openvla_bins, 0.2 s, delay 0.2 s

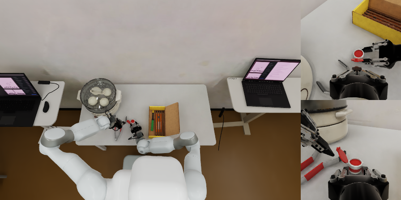R -154 200 1453, -35 -47 81, 91 -37 19, 38. L -211 197 1398, 44 9 89, 56 75 -35, 0. Camera 1413, 0 -43 -90

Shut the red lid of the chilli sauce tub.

128 128 128 128 128 128 78 134 126 130 128 128 128 0
